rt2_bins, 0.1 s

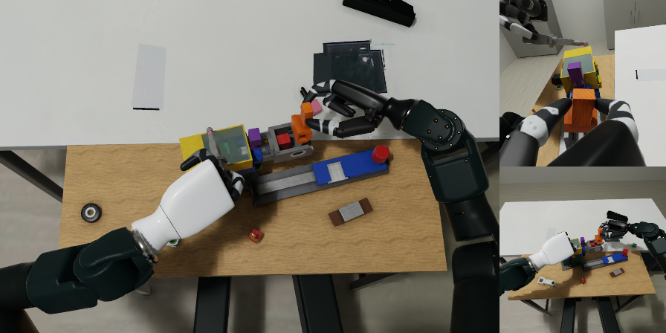R 522 -48 202, -26 93 -24, 96 22 -19, 20, tips 7 75 187, 23 118 185, 7 87 132, -14 98 127, -34 112 121. L 404 86 228, 60 -29 -74, 29 -79 54, 18, tips 11 105 180, 1 132 194, 15 94 146, 37 102 140, 57 114 131. Camera 180 39 1017, 29 0 -96, 1 -100 0

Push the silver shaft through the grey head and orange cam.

0 128 128 127 128 128 128 255 128 128 128 128 128 128 128 128 128 128 128 128 128 128 128 128 128 128 128 128 128 255 128 128 128 128 128 128 128 128 128 128 128 128 128 128 128
